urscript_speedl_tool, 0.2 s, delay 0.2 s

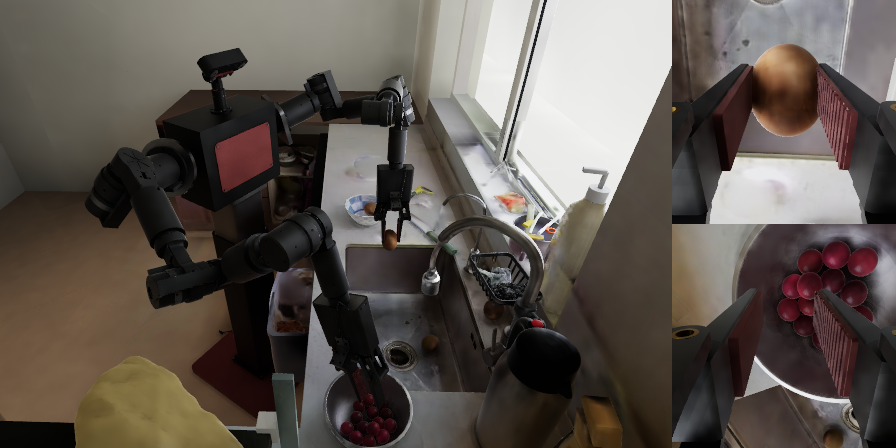R 64 695 445, 27 94 -21, -78 34 53, 31. L 161 703 960, 1 100 -9, -100 0 -3, 36. Camera 824, 0 57 82, 100 0 0

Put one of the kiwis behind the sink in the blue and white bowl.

speedl(in_tool([0.000, 0.000, 0.000, 0.00, 0.00, 0.00]), a=5) # right
rq_move(155) # right
speedl(in_tool([-0.416, 0.202, 0.006, -0.60, -0.52, 1.18]), a=5) # left
rq_move(157) # left
